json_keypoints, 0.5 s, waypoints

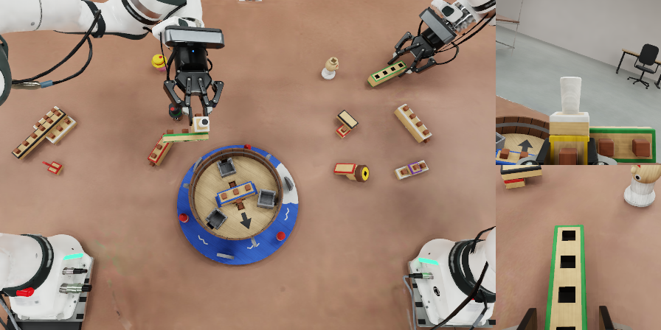R 628 -489 31, -34 62 -71, 88 48 0, 55. L 303 117 272, -97 -16 -16, -20 93 30, 31. Camera 0 1 849, 32 1 -95, 1 -100 0
{"right": {"points": [669.2, -562.9, 116.0, 595.3, -506.8, 31.1, 661.3, -470.9, 30.7]}, "left": {"points": [420.2, 136.4, 291.0, 298.1, 140.6, 280.1, 308.5, 92.9, 264.7]}}

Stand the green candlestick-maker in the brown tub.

{"right": {"points": [669.7, -562.8, 113.8, 597.5, -505.4, 29.1, 660.7, -471.2, 28.8]}, "left": {"points": [420.2, 136.2, 290.8, 301.2, 126.0, 275.2, 305.4, 107.0, 269.1]}}
